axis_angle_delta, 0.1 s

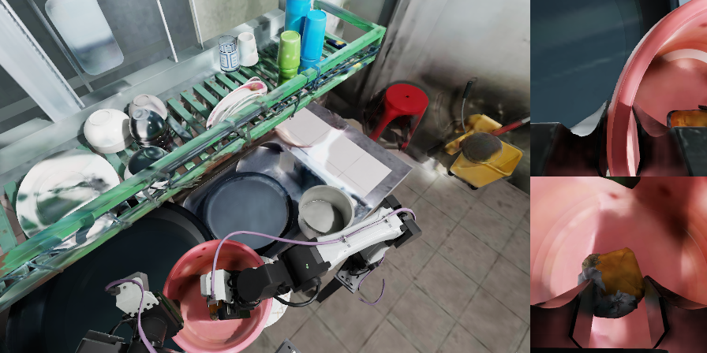R 213 191 255, 51 68 -52, 80 -60 1, 48. L 290 280 270, 60 -45 -66, -40 -88 24, 19. Camera 72 188 966, 37 -39 -84, -73 -68 0

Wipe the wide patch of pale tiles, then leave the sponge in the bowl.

right position: 0.8 -0.3 1.5; rotation: 0.60 -0.61 -0.52 5.7; gripper: 4.2
left position: 0.0 0.0 0.0; rotation: 0.60 -0.79 -0.15 0.1; gripper: 0.0
